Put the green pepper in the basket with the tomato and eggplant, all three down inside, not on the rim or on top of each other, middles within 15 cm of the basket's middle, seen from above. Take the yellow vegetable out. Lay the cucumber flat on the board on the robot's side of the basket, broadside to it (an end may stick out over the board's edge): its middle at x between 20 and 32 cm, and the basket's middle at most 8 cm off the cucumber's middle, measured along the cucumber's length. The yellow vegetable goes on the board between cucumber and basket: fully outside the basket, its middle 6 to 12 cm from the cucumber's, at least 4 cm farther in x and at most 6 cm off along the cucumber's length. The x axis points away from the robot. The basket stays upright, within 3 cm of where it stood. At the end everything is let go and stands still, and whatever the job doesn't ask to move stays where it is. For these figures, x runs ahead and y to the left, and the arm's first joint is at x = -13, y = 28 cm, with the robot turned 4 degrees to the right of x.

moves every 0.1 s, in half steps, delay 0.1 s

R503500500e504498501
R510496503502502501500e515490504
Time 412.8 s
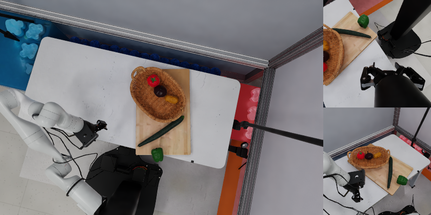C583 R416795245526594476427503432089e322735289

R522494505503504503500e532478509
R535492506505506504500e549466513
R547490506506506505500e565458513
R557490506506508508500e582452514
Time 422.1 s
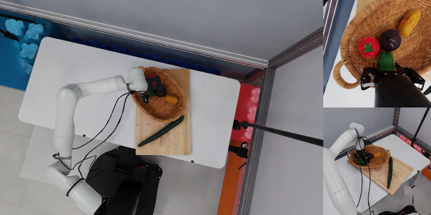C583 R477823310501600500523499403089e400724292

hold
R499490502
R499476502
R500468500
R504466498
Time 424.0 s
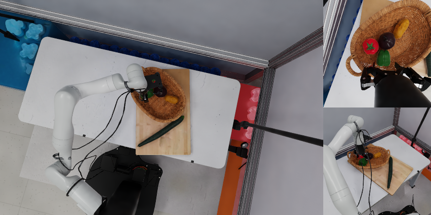C583 R477810309501600500524499403089e401718288

R576474381502504494500e541438445
R578474354501502496500e552426426
R568482338501498498500e556420411
R548494334502494501500e554420402
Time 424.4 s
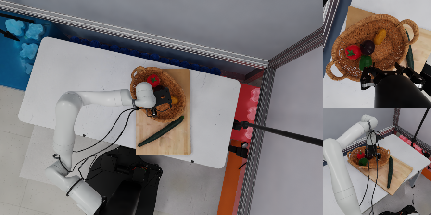C583 R493806283505600499525498403089e410706277

R528506343502492504500e548426397
R509516362503488505500e542436400
R499520389503486505500e535448409
R492518420503488505500e525462427
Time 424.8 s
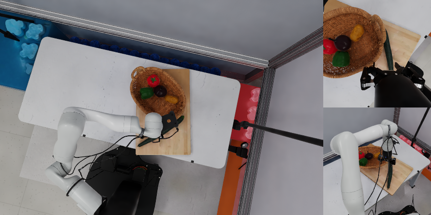C583 R498808252503600499533498406089e419693259

R492512457503492503500e516476453
R496504486e504490480
hold
hold
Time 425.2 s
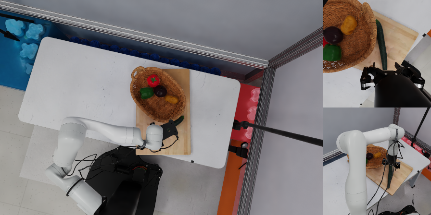C583 R497810244501600500538500407089e422688250

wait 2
R510524501500490500500e518508491
R528568498499472502500e548518475
R529582496499468502500e557524470
R514550496502484501500e535516483
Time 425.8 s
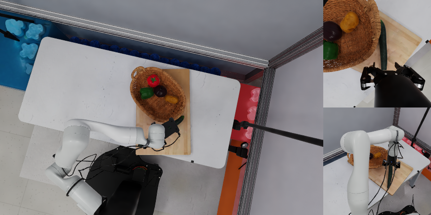C583 R501817244501600500550499413089e425689248

R501514498
hold
hold
hold
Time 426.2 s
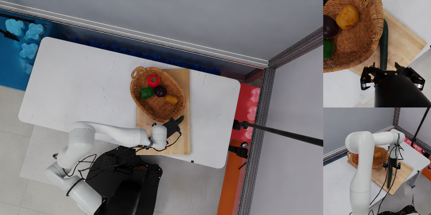C583 R502821244501600500553500415089e429691246

R500512500500500500470
R499524502500500500470
R497520500499500502480
R497522500
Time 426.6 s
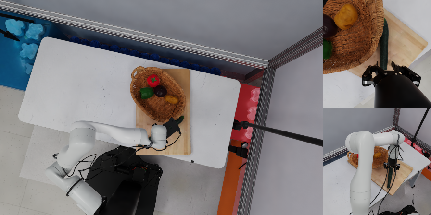C583 R502823244501600500553500415062e430692246

R500526500
R499532502
R497530500
R497518500500500500460
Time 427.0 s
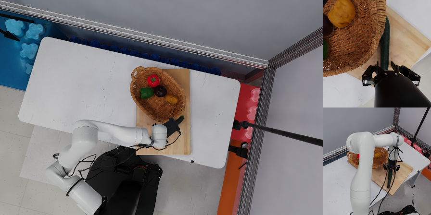C583 R502828244501600500553499415060e431694247

R498506499500500500460
R500500500500500500460
R500500500500500500466
R500500500500500500467
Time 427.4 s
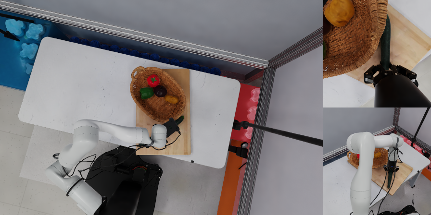C583 R501830244501600500553499415035e431694248

R500500500500500500467
R496492492
R493486484
R492480478
